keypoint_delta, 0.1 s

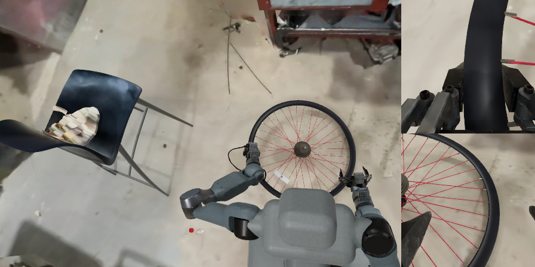R 227 1738 281, -6 57 82, 100 2 6, 101. L -282 1813 457, -16 71 68, 95 29 -8, 32. Camera 1959, -29 91 28, 95 31 0

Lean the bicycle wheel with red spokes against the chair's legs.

L513465505464484507525501502
